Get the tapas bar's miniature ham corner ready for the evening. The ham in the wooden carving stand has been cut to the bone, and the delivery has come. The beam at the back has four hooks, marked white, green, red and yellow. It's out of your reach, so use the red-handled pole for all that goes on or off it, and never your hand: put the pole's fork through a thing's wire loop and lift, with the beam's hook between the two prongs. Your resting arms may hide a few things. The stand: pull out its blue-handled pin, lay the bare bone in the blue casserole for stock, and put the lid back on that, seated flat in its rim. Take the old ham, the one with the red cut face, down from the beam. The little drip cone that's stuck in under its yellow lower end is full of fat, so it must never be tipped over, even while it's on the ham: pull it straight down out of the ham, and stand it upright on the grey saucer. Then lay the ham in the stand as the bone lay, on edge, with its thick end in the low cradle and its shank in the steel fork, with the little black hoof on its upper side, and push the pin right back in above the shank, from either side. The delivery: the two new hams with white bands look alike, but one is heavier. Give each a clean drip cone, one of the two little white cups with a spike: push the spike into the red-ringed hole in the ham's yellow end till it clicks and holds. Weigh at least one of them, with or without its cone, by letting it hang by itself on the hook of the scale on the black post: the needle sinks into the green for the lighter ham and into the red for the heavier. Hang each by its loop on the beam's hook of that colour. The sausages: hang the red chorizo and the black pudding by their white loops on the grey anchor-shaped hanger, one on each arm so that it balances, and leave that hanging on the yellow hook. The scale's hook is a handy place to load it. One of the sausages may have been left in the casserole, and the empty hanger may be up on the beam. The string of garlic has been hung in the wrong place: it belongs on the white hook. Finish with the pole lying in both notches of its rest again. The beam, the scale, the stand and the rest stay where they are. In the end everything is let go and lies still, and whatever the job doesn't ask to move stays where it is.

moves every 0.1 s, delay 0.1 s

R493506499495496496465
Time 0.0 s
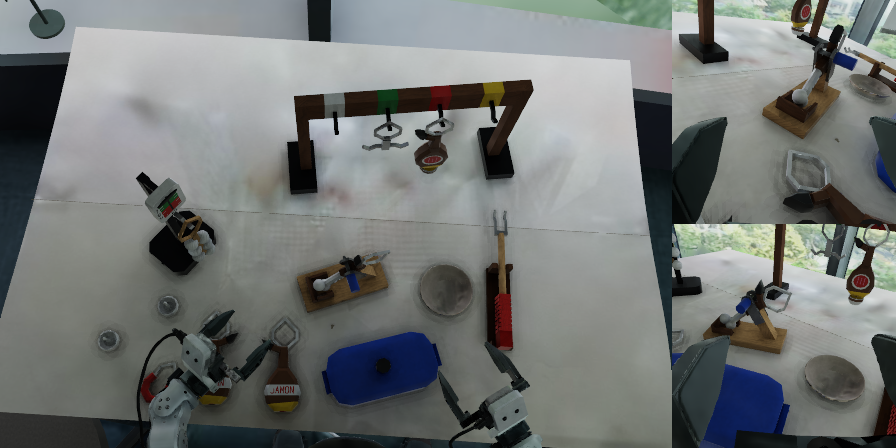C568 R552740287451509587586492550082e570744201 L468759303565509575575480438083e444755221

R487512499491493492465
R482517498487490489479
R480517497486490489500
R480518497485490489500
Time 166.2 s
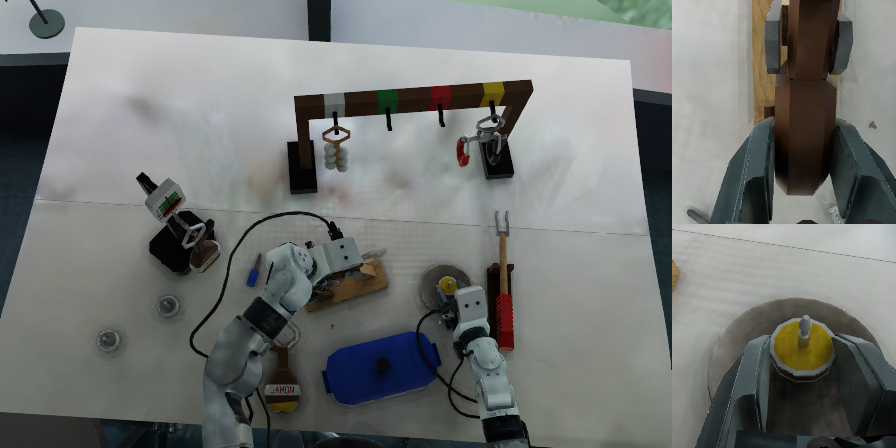C568 R555780327476540588597502525035e570751240 L501770326536592514531502405026e467724279

R499502498 L503507501
R499502498 L503507501
R499502498 L503507501
R499502498 L504507501
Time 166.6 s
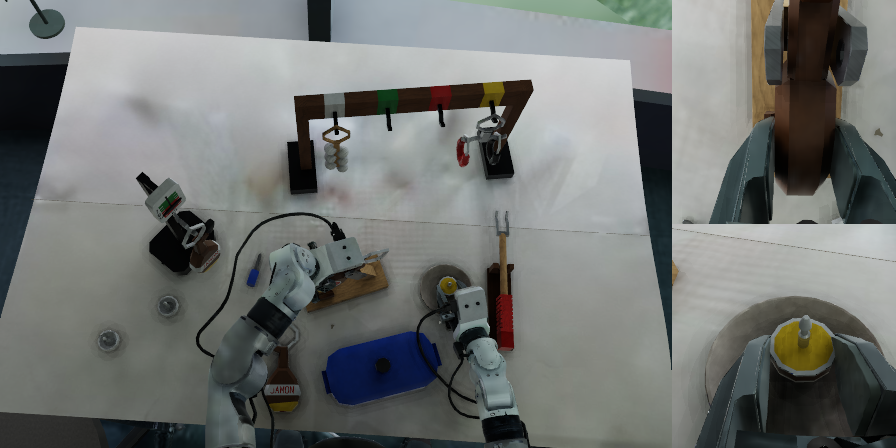C568 R556780327476540589597502525035e570752240 L501772327536592514531502405026e469725279

R499502498 L503505501
R499502499 L502502500
R499502499
hold
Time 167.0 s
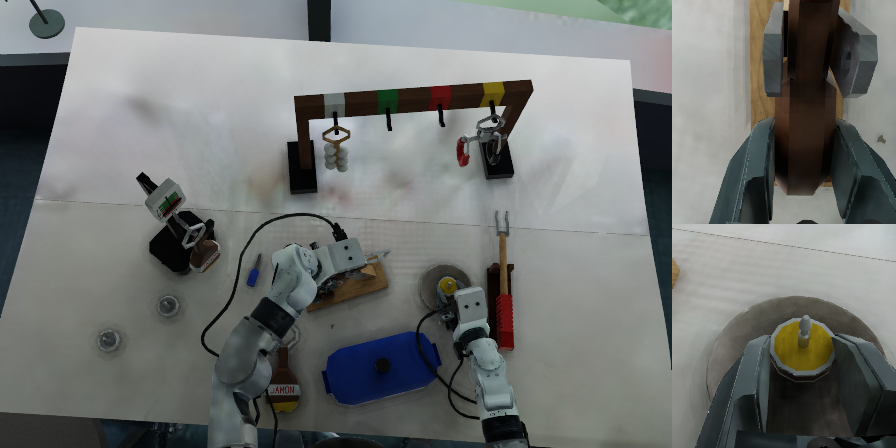C568 R555780327476540589597502525035e570752240 L502774327536592513532501405026e470725279

hold
R499501499500500500514 L500500500500501501516
R499500499500500500509 L500500500500501501516
L500500499500501501510
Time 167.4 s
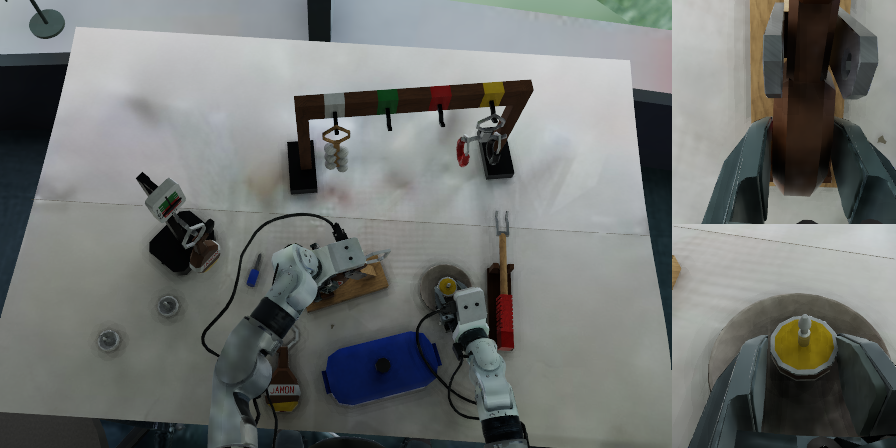C568 R555781327476540588597502525042e570752240 L502774327536592514531502405034e470725279

R500496502
R501496502
R501496502
R501486501 L494488499
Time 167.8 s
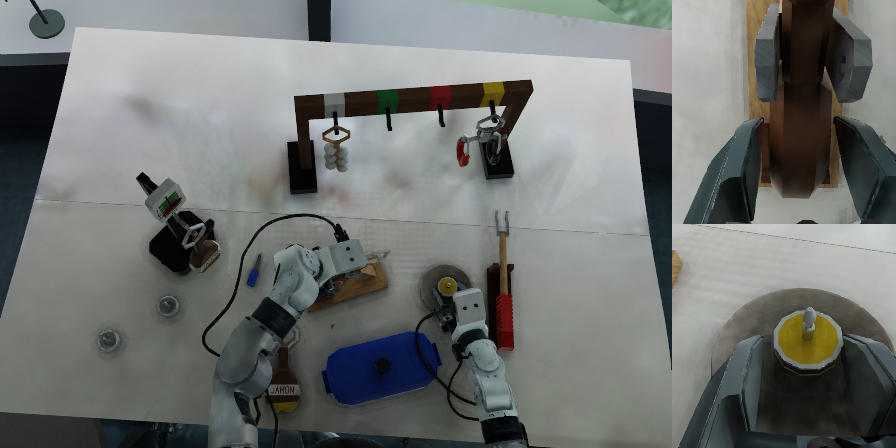C568 R555781327475541588597503526044e570752240 L503774327535593513531502405040e470725279

R501477500 L490477497
R504469490 L487466495500499500500
R506469479 L488462492
R515472478504505503500 L487468493504494497500
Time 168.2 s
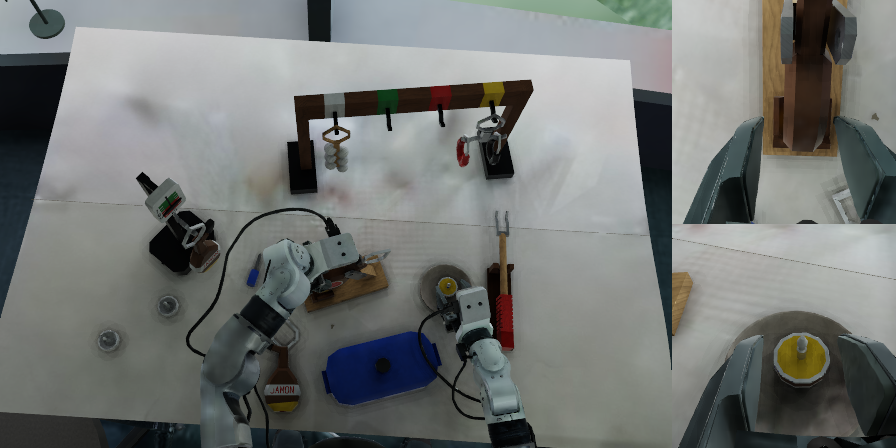C568 R556773325476540588597501526044e573750237 L498765327534593515532504405040e465722279

R522474483508509505500 L487477495509488496500
R531481485512513505500 L490482497512486495500
R536485485513515504500 L491482499512485495500
R529489489511512503500 L492486500509489495500
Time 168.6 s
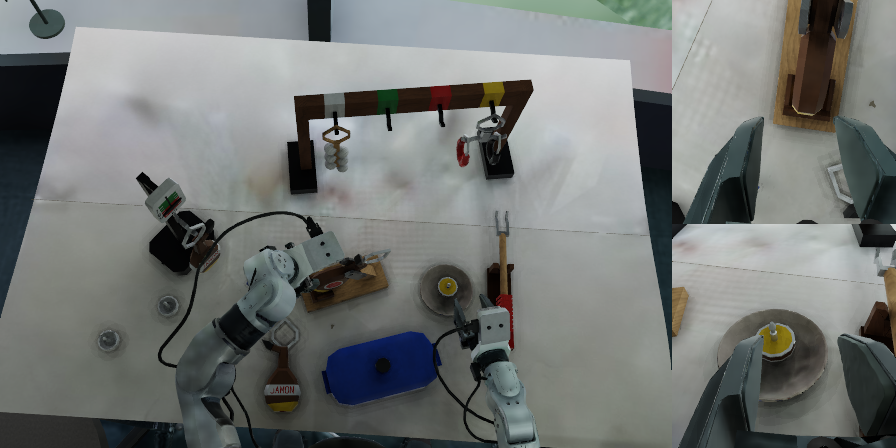C568 R563767317484533593599504516044e575750227 L493757326534590529544512411040e457721277

R528492485509511500500 L491487501509489495500
R529496478508511498500 L490488501510488495500
R530498475508512498500 L490488501510488496500
R524496478507510497500 L486486502512485496500
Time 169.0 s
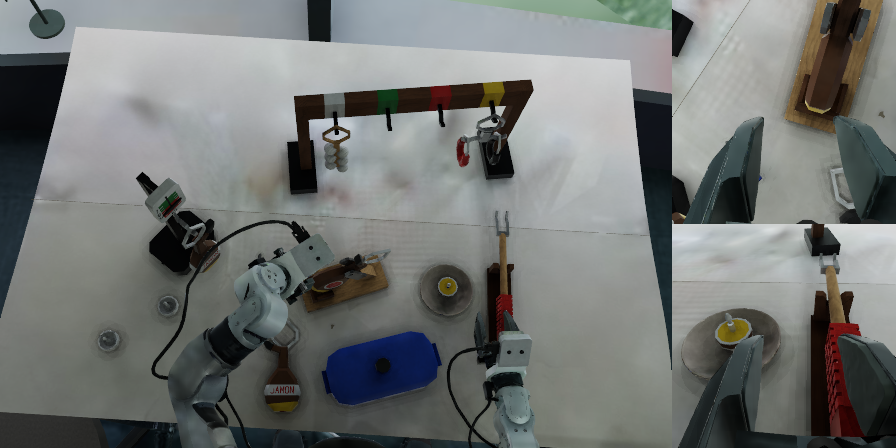C568 R573767310497524597600504502044e573751218 L490753326533584542556519419040e453725275

R520497480505508497500 L483485502513483495500
R512498487503504498500 L483486500514482494500
R506499494502502499500 L489488494512484492500
R503500498 L491490495512485492500
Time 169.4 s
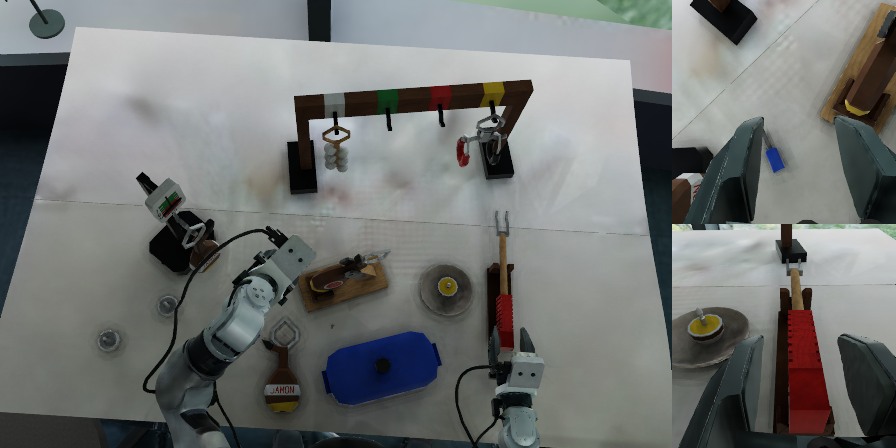C568 R579765304506518598600501494044e571750212 L482749327524574563572530437040e449727272

R503502497 L486488497513484493500
R503503497 L484489498514483494500
R503503497 L485491498514483494500
R502502498 L483492499515482494500e491516484
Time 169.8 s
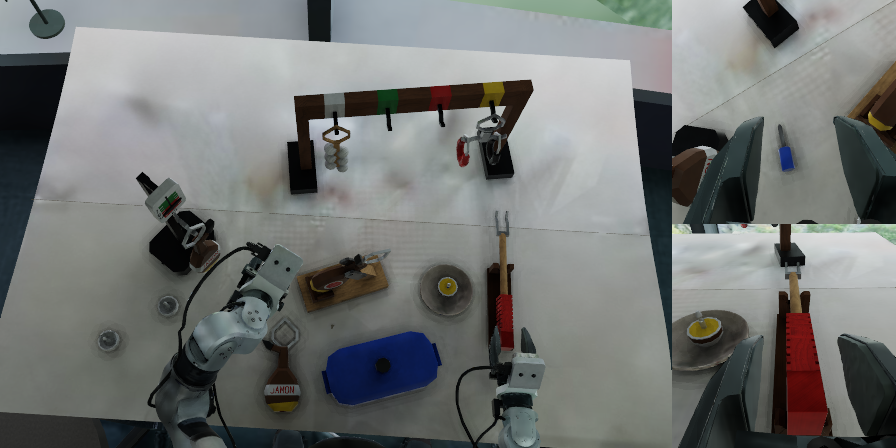C568 R579765304506517598600501493044e571750212 L477746327514562577584533458040e447733268

R502502499 L482492499515482494500e487511482
R501501499 L483495499515483495500
L487499498514484494500
L482499499515482495500
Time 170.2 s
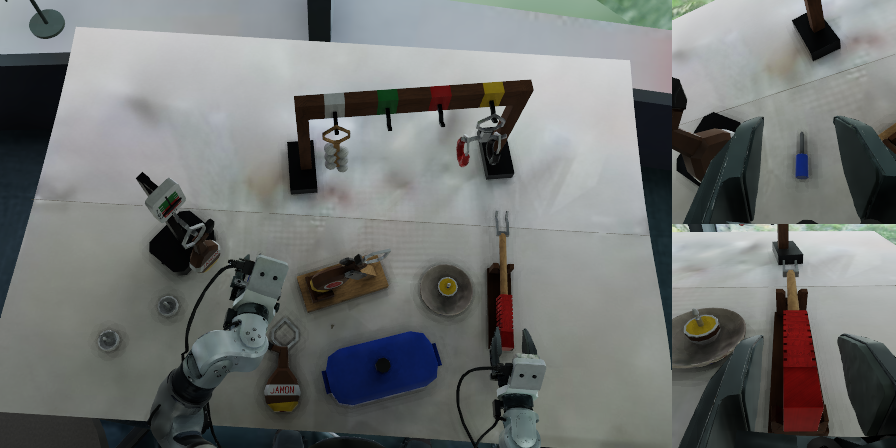C568 R579766303507518598600500493044e571750211 L472745327500547588593533482040e445739263

L481499499516481495500
L479499500516481496500
L479500499516481496500
L480503498515482496500
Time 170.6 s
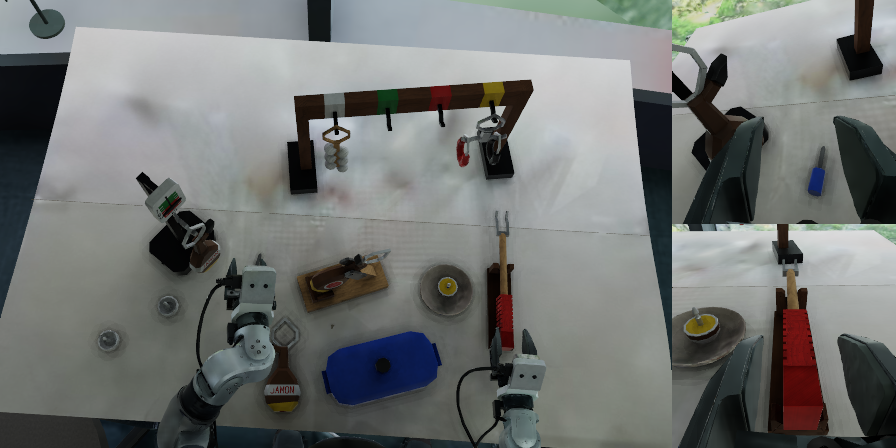C568 R579766303507518598600500493044e571750211 L466745327482531593596527509040e446747257

L481505498516482496500
L481506498516482496500
L480508497515481496500
L486506497509487498500
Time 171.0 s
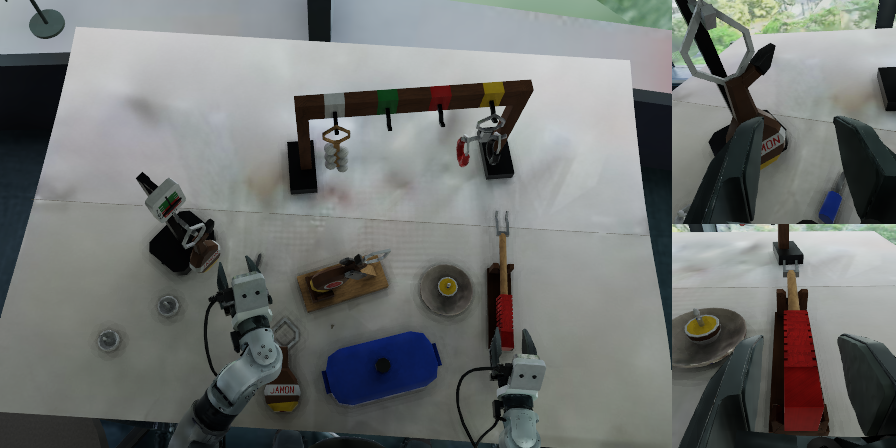C568 R579766303507518598600500493044e571750211 L459747327464516592593517534040e449753252

L488506497508489499500
L488508497507490499500
L488510496507490498500
L491508496505492498500
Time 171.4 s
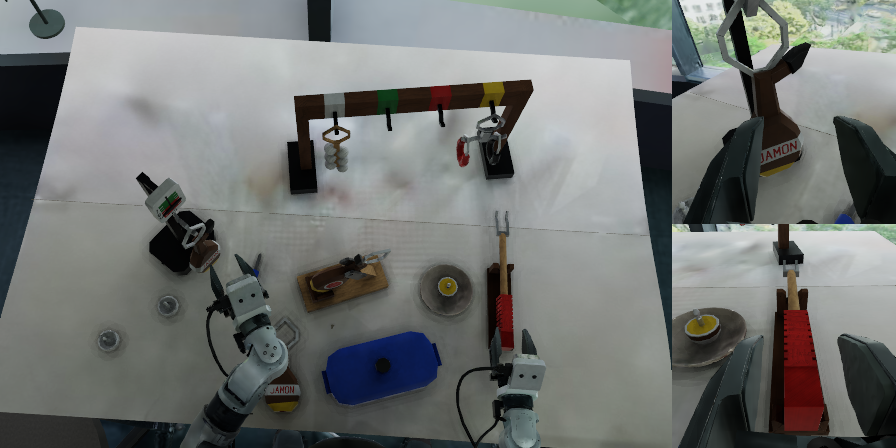C568 R579766303507518598600500493044e571750211 L455748327451507587587510548040e452755251

L492507496505493498500
L492508497505493499500
L491509497505492499500
L492509496504493499500
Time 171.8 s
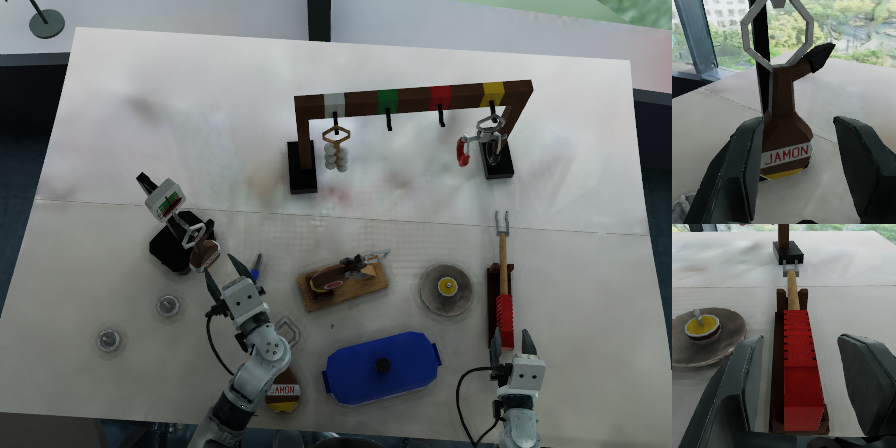C568 R579766303507518598600500493044e571750211 L452749327444503583583504556040e454757250

L495507496502495499500
L498505497
L500505497
L500503497
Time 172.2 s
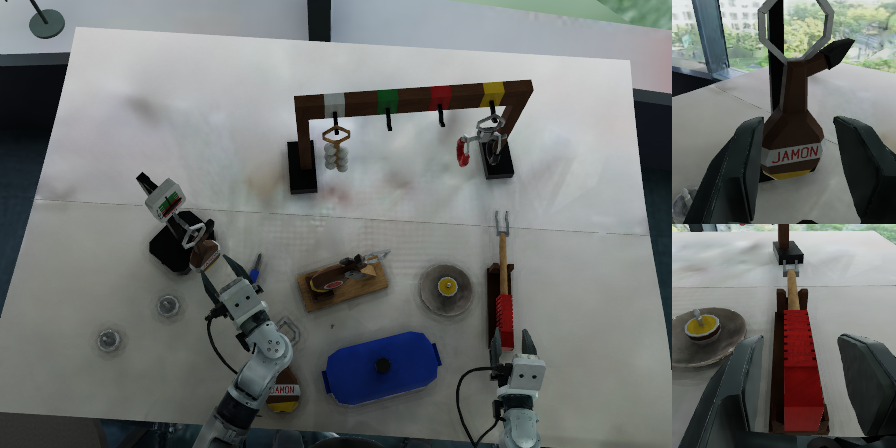C568 R579766303507518598600500493044e571750211 L451750327439501580580502560040e456757250

L501503497
L501503498
L501503498
L500502498
hold
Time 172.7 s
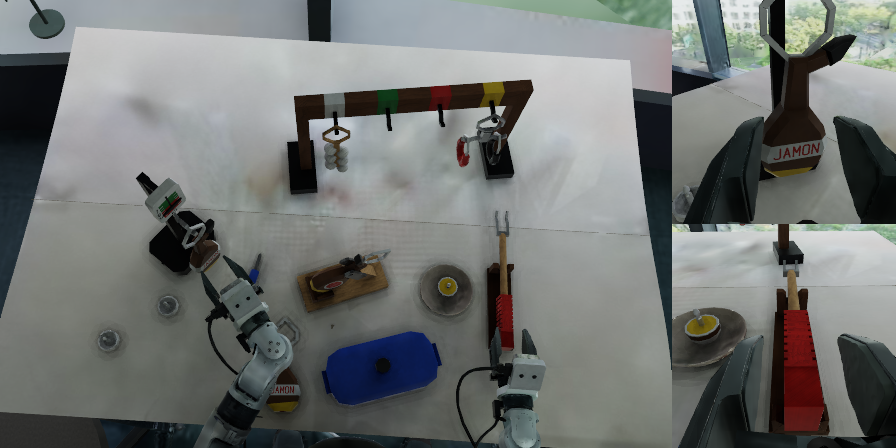C568 R579766303507518598600500493044e571750211 L451751327439501579579502561040e456758250

hold
hold
hold
R501508507 L495500507500501501500
R502515513 L489499513
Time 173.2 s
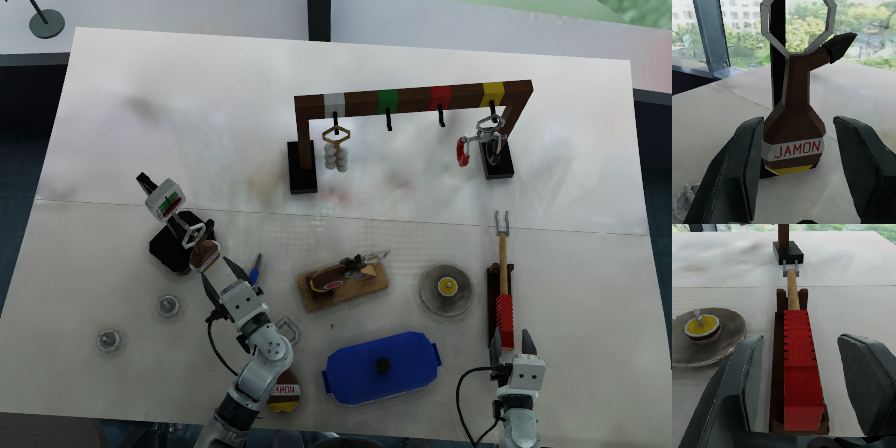C568 R579766304507518598600501493044e570751212 L451751326440501580580502560040e456758250

R501520515 L485500516
R501522513 L484499515
R500520511 L485499514
R499518509 L486499514
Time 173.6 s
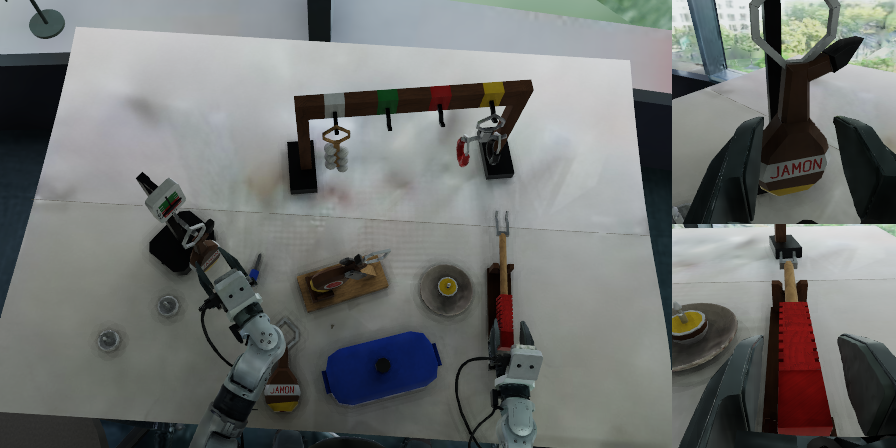C568 R580771309508517598600501492044e569753217 L448751331441501580580503559040e455756252

R498511505 L486499513
R498505502 L486499513
R497501501500499499460 L490499508
R497500502501499500460 L493499504
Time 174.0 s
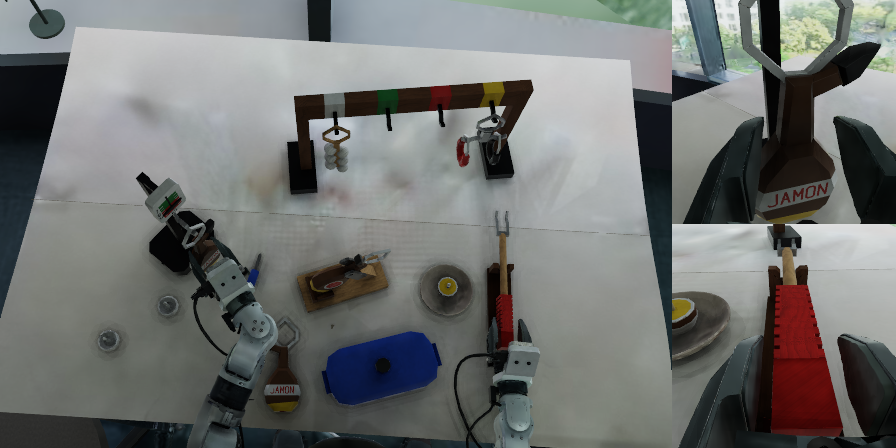C568 R581775310508518598600501492036e568755220 L444751336441501580580503559040e455755255

R498500502500499500472 L496498501
R498500501500499500479 L496497501
R498501501500499500479 L496497501
R498500501500500500479 L496497501
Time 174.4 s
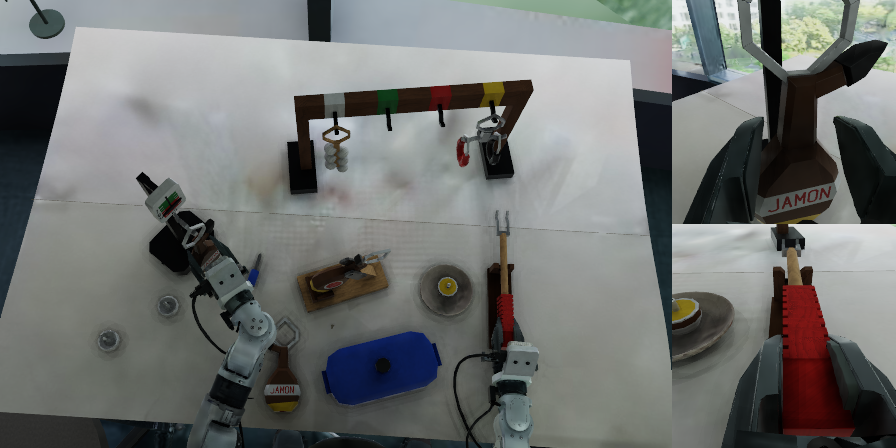C568 R580775310507517598600501493022e568755220 L444752336440501580580503560040e455755255

L498498501501500500468
L499499501501500500468
L499499501501500500482
L499499500500500501488
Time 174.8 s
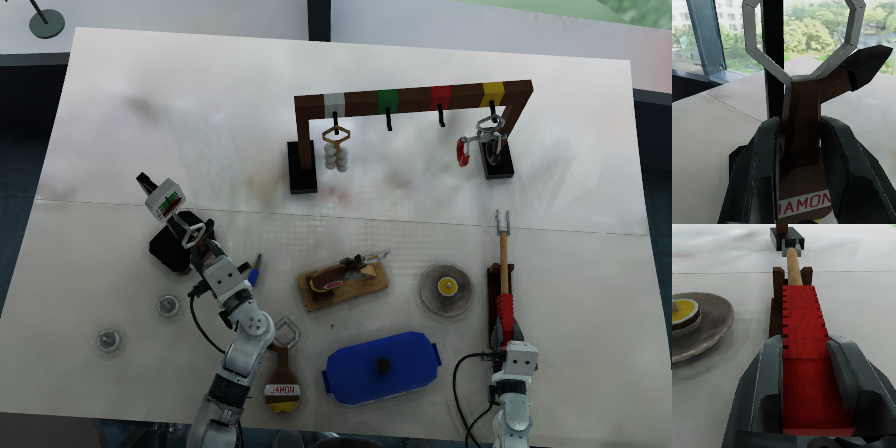C568 R580775310507517598600501493022e568755220 L443751337440501580580502560021e455754255

L499500500500500501488
L500500500500500501488
hold
hold
hold
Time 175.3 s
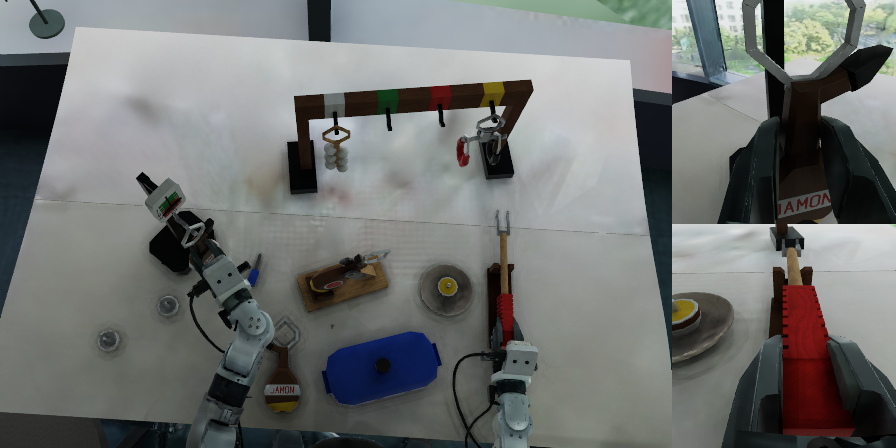C568 R580775310507518598600501492022e568754220 L443751337440500580580502560021e455754255

hold
R500491500
R500481500
R501474500 L500493500
R503469501 L500486500
R503476502503500500490 L501480500
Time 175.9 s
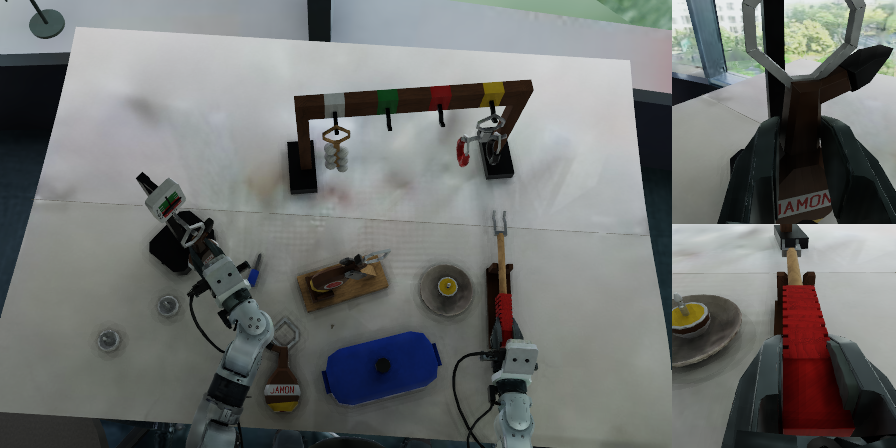C568 R579771310506520598600500494022e570753219 L443750337440500580580503560021e455754256

R504486501 L501477500
R504492501 L500477500
R504492501503501500490 L500477500
R505492501503501500490 L505482496
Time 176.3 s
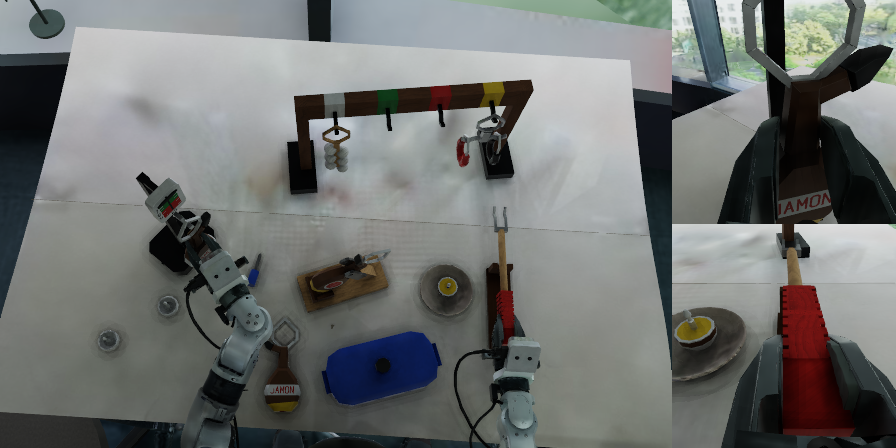C568 R579769310505520598600500495022e571752218 L443743337440500580580504560021e453752257

R505492501503501500490 L509485492
R504493501 L513490490
R502495501 L513495490
R501497500 L513499492
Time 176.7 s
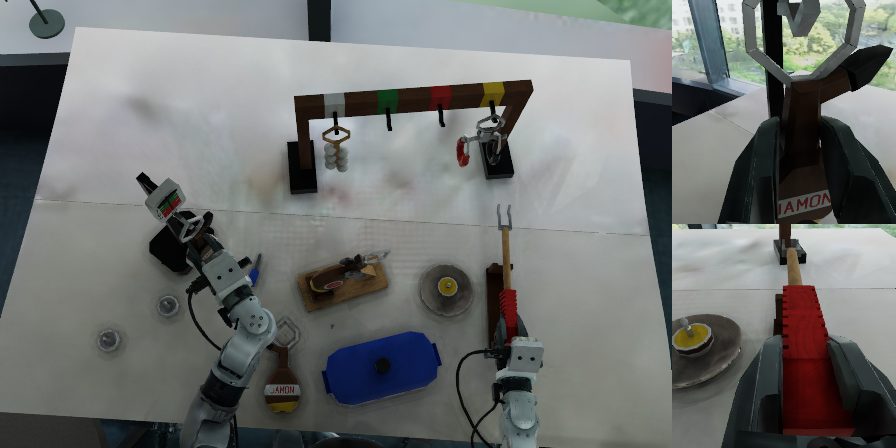C568 R580767310506519598600501494022e571752218 L446738334440499580580503560021e453752258

L510500494
L509500495
L509501495500500499490
L509501494
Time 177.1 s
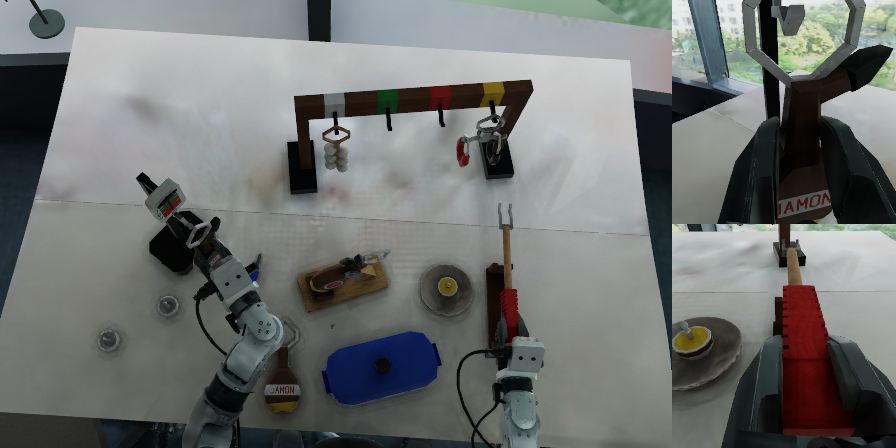C568 R580767310506518598600501494022e571752218 L449738332440499580580503560021e454752257

L508500494
L507500495e508506497
L505500497e508505498
L501499498
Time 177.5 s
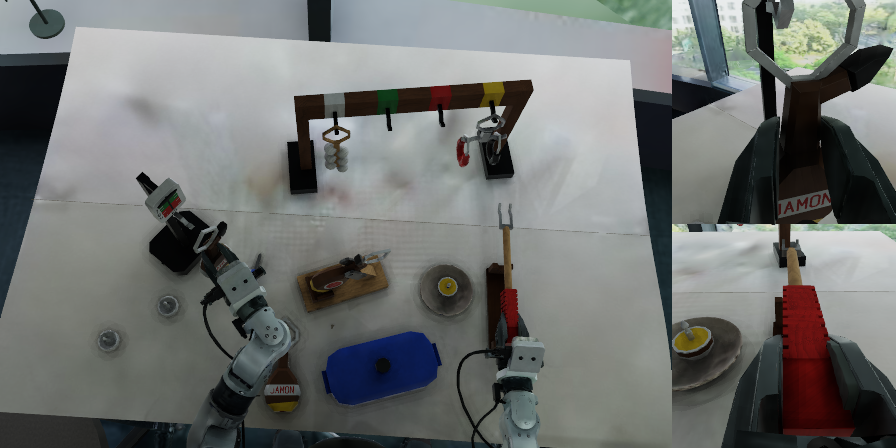C568 R580766310506518598600501494022e571752218 L451739330440500580580503560021e455754257

L498497499
hold
hold
hold
L501506495501499499490
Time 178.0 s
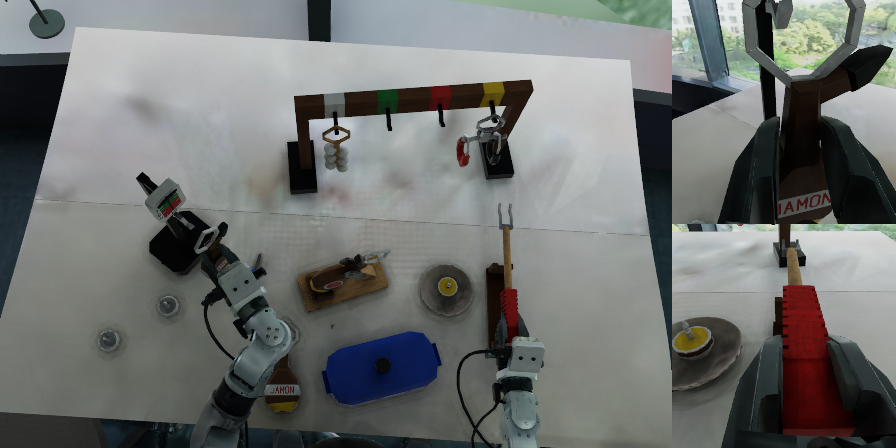C568 R580767310506518598600501494022e571752218 L451739330440500580580503560021e456754256

L504513492501498499490
L505517490501497499490
L506515491
L504514492501498500490
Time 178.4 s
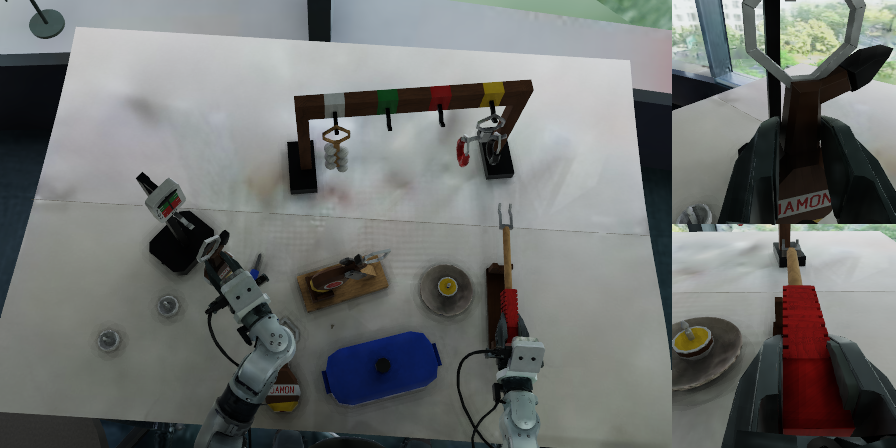C568 R580766310506518598600501494022e571752218 L452743327438500578578502562021e458756254

L504512494e509508492
L504510495501499500490e510507493
L502506497
L500504497500498500490
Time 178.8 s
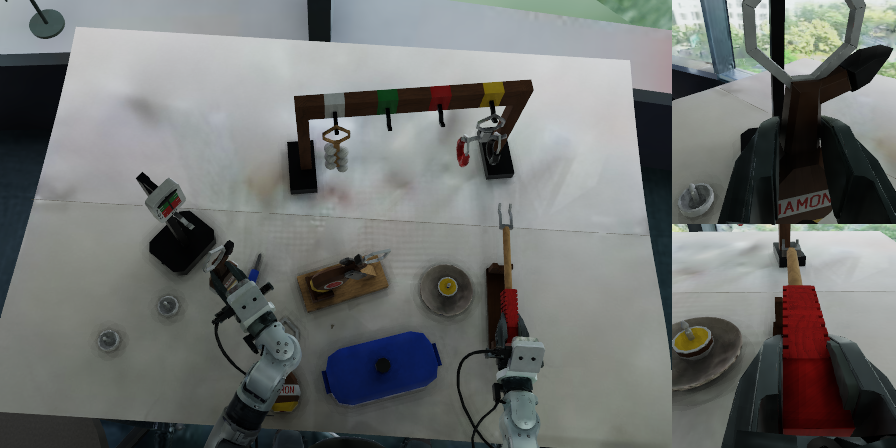C568 R580766310506518598600501494022e571752218 L453747325437500577577501563021e460759250

L502506497
L503509496
L503509496500499500490
L504507497
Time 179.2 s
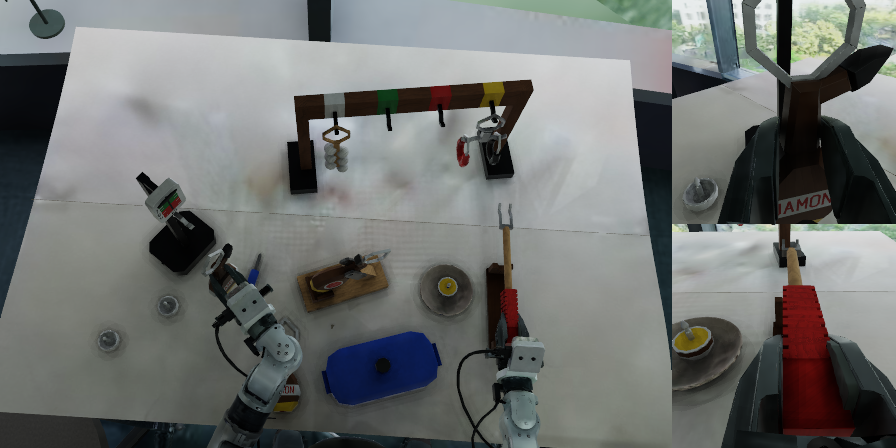C568 R580766310506518598600501494022e571752218 L453748324435500576576500565021e461759250

L503504499
L503502500
L503502500
L503502500
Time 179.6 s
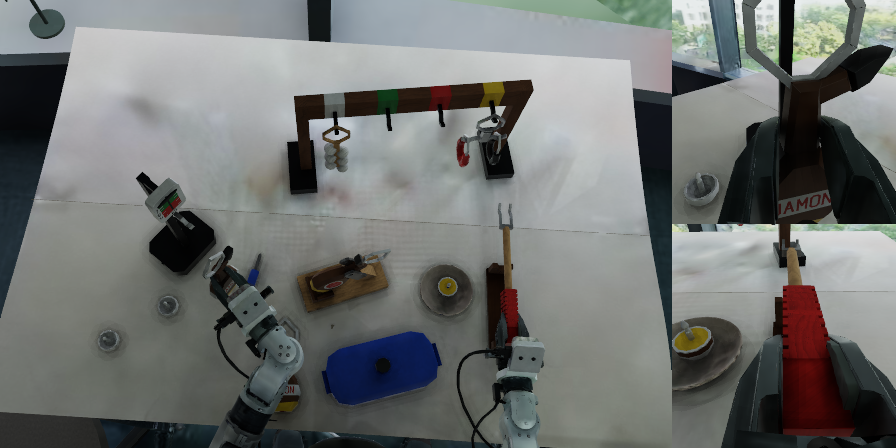C568 R580766310506518598600501494022e571752218 L453749323435500576576500565021e461760249

L503502500
L502502500
hold
hold
hold
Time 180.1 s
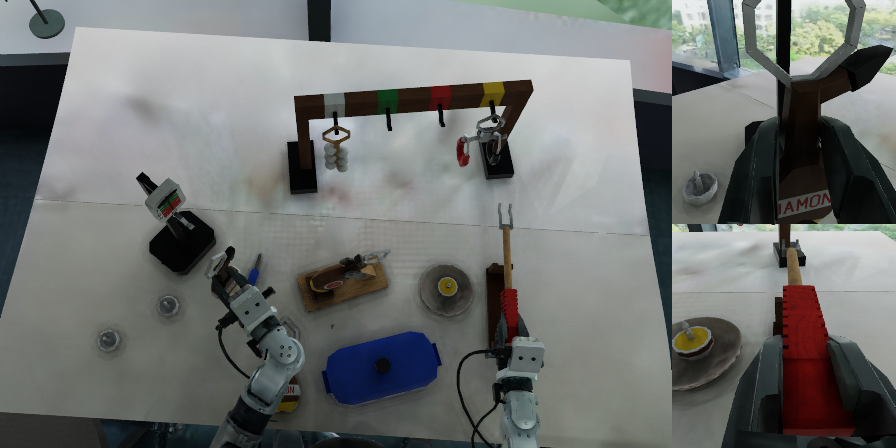C568 R580766310506518598600501494022e571752218 L454750323435500576576500565021e461760249

hold
L489499497
L478498494
L467495492
L462493492501499499490
L463493492
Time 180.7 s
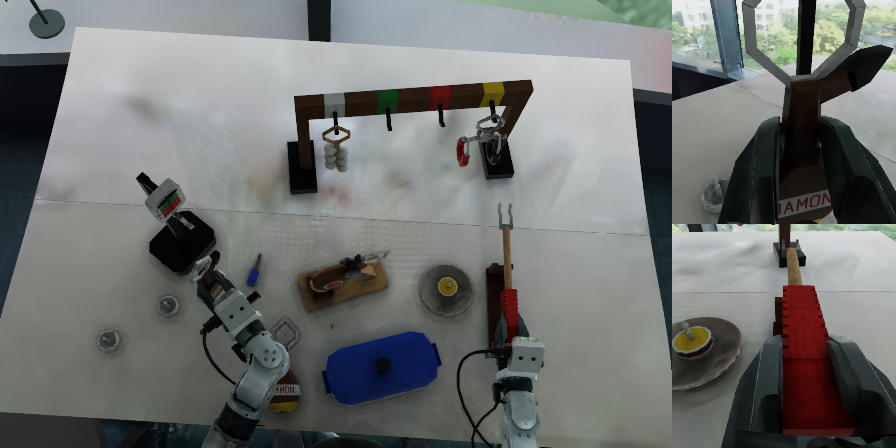C568 R580766310506518598600501494022e571752218 L446750321435500576576502565021e456759245

L463493492
L466493492502499499490
L469493493503498499490
L475493494
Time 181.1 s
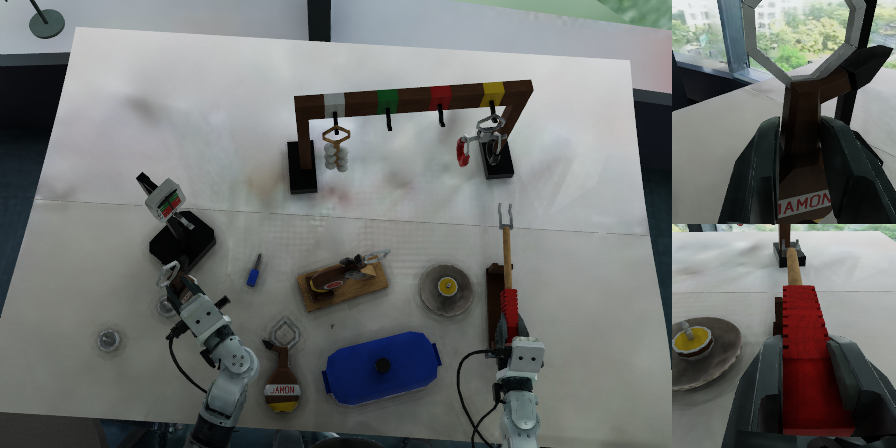C568 R580766310506518598600501494022e571752218 L434750319434501575575502566021e450758241

L479495495
L481498495
L483499496
L486499497
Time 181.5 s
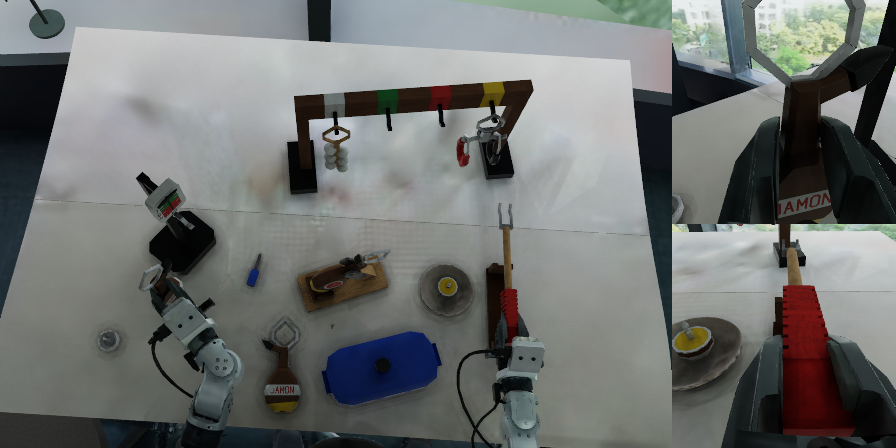C568 R580766310506518598600501494022e571752218 L428749318434500575575500566021e448757238

L490501498
L493503499
L494505499
L495505499
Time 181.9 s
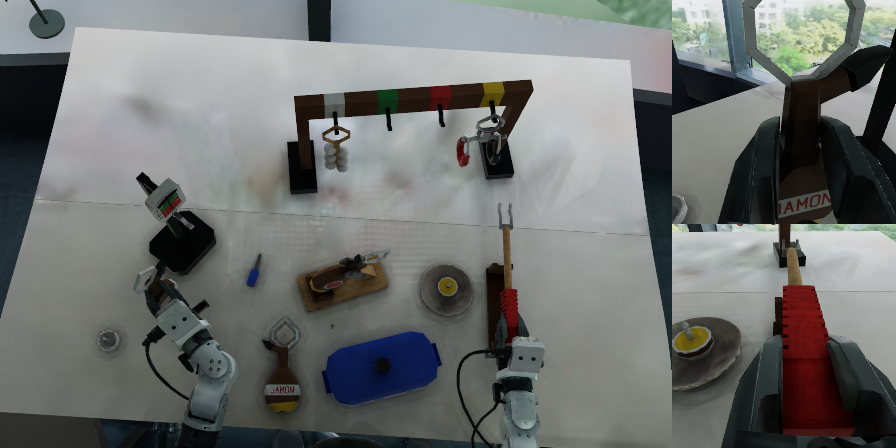C568 R580766310506518598600501494022e571752218 L426751317433500575575500567021e447757237

L497504499
L497501499
L497499499
L497499499
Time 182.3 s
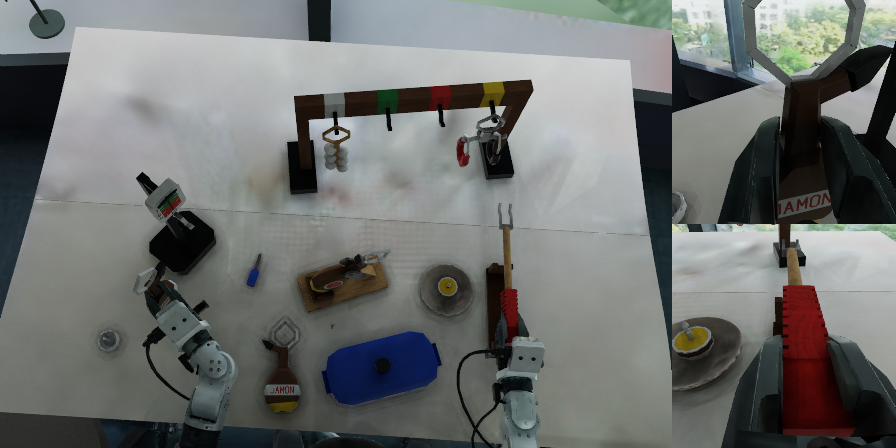C568 R580766310506518598600501494022e571752218 L425752317433500574574499567021e448757237

L497499499
L497499499
L498499499
L498498499
L498498499
L498498499
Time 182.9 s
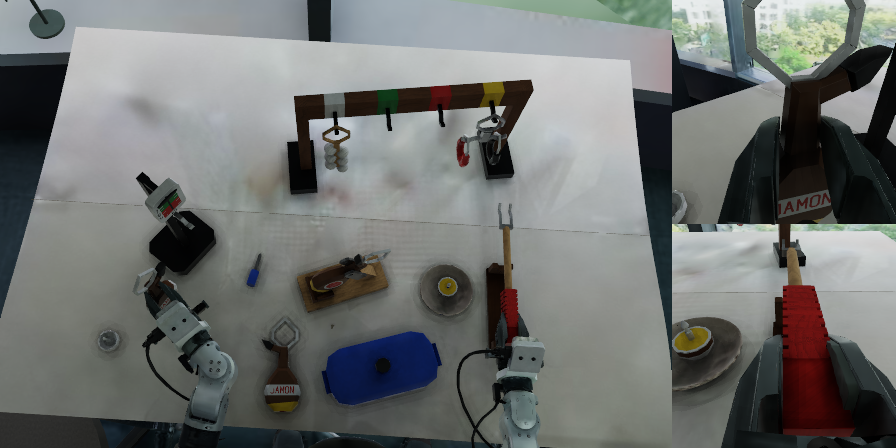C568 R580766310506518598600501494022e571752218 L425752317433500574574500567021e448757237

hold
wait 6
L500502500
L500504500499499500490
L499506501
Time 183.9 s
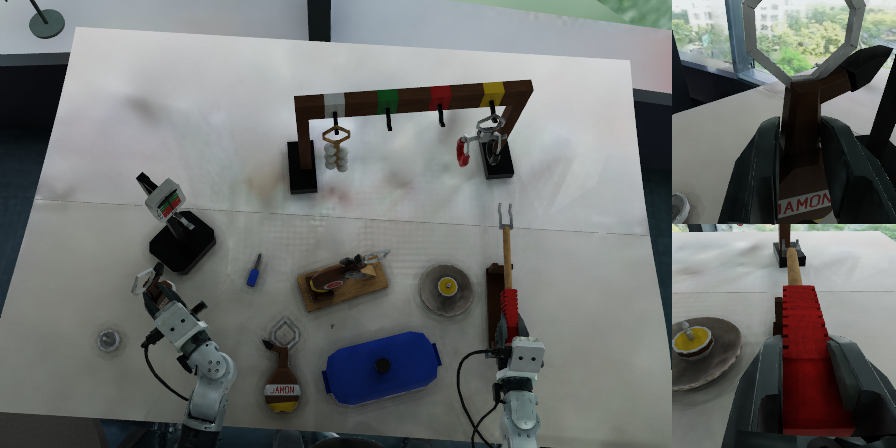C568 R580766310506518598600501494022e571752218 L425752317433500574574500567021e447757237

L500508501
L501507501
L503507502
L502508501
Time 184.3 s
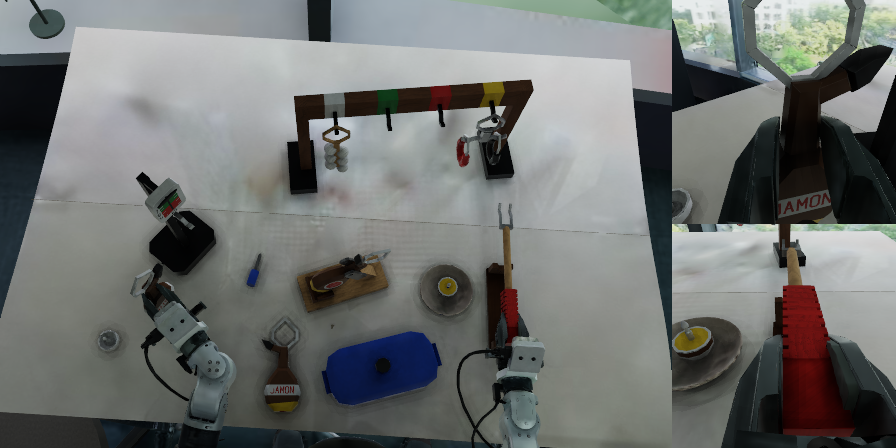C568 R580766310506518598600501494022e571752218 L424754317432500573573500568021e448758237

L502510501
L502510501
L503511501
L503510501
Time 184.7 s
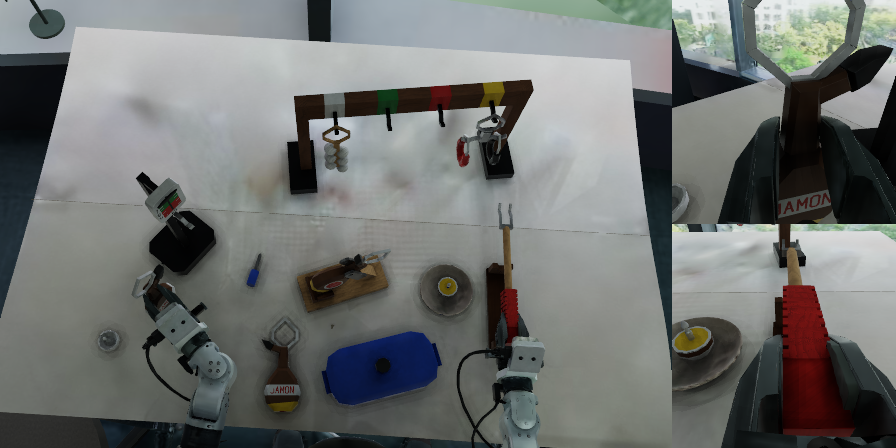C568 R580766310506518598600501494022e571752218 L424756317432500573573500568021e449758237

L503510501
L503511501
L503512501
L503513501
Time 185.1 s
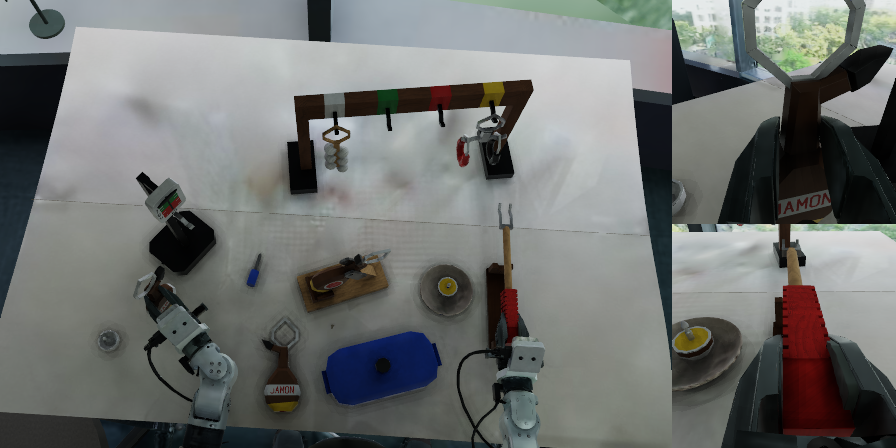C568 R580766310506518598600501494022e571752218 L424758317432499573573500568021e449759237

L503511501
L503512501
L504511501497501500490
L504511500496501499490
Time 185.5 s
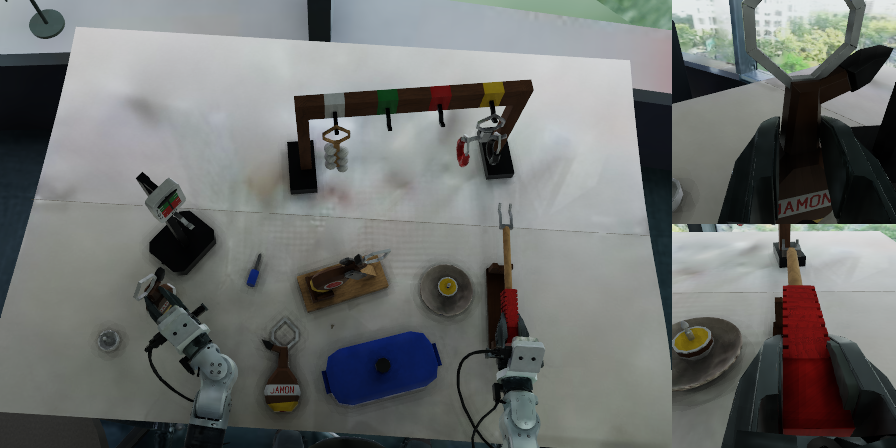C568 R580766310506518598600501494022e571752218 L423759317432497573573498568021e450759237

L504511500496501499490
L504511500496501499490
L504511500496501499490
L504511500496501499490
L503510500497501499490
L502508500
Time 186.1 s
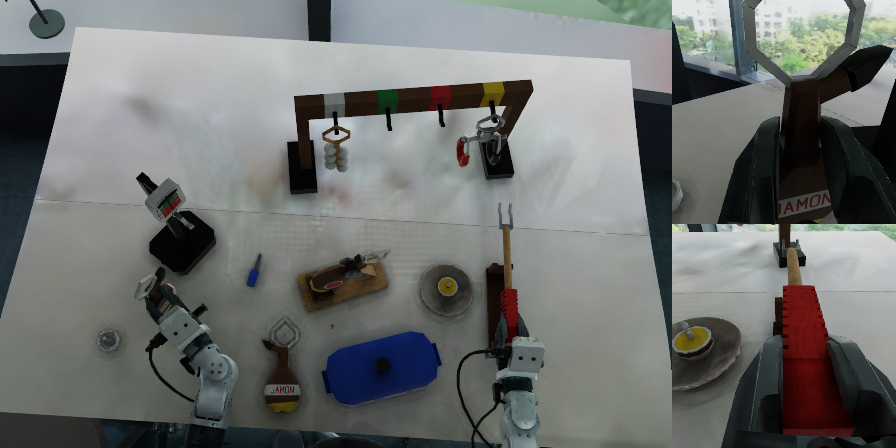C568 R580766310506518598600501494022e571752218 L424759317432496573573499568021e450759237

L500500500500500500490
hold
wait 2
R490495502501494500490 L503494501498501499490
R481490503501487501490 L505487501497501498490
